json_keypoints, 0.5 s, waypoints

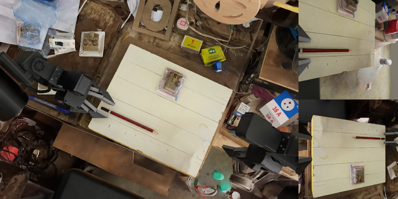R 372 -210 169, 2 53 -85, 100 -4 0, 29. L 343 100 79, -3 -74 -67, -100 3 0, 28. Camera 237 -66 930, 19 8 -98, 39 -92 0
{"right": {"points": [370.1, -273.8, 270.8, 347.7, -209.0, 169.3, 397.0, -211.0, 169.1]}, "left": {"points": [346.4, 188.9, 159.4, 319.4, 100.4, 79.4, 367.0, 98.9, 79.2]}}

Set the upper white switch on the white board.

{"right": {"points": [369.9, -273.8, 270.7, 347.3, -209.0, 169.1, 397.2, -211.0, 169.0]}, "left": {"points": [435.5, 324.4, 197.5, 412.6, 263.2, 89.6, 486.5, 286.3, 88.6]}}
